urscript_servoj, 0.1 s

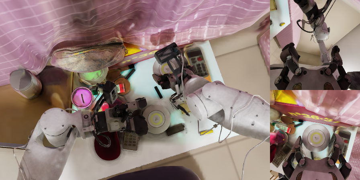R joints -36 -37 11 -101 -17 29 25, 482 -174 75, 62 27 -73, 32 -94 -7, 93. L joints 67 -72 -54 -85 -34 14 -60, 336 -75 212, -4 -100 -2, 38 -3 92, 111. Camera 186 -8 1288, 20 -4 -98, -21 -98 0
servoj([-0.6293, -0.6394, 0.1963, -1.7601, -0.2912, 0.5064, 0.4317]) # right
rq_move(57) # right
servoj([1.1701, -1.2632, -0.9411, -1.4812, -0.5975, 0.2468, -1.0464]) # left
rq_move(20) # left

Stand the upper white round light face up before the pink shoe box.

servoj([-0.6241, -0.7333, 0.1573, -1.6523, -0.3414, 0.5715, 0.4506]) # right
rq_move(142) # right
servoj([1.1212, -1.2364, -0.9042, -1.4898, -0.5225, 0.2001, -1.0852]) # left
rq_move(17) # left
